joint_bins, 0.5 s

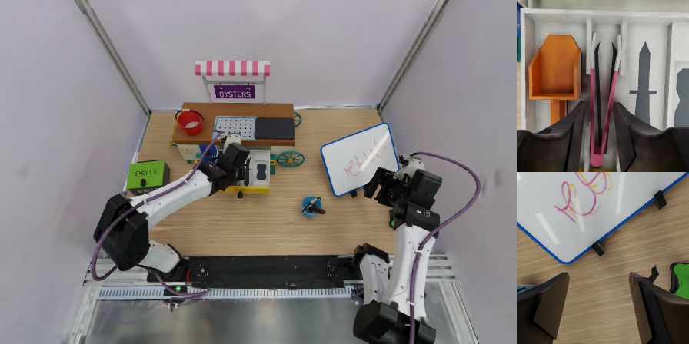R joints -28 41 39 -39 -18 0, 222 -366 161, 78 -7 -62, -24 -95 -19, 68. L joints -40 86 60 -24 -27 -29, 326 113 124, 73 -2 -69, -2 -100 0, 30. Camera -116 13 863, 51 2 -86, -1 -100 -2

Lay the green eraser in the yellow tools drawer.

96 175 142 111 139 89 170 138 96 125 105 130 136 87
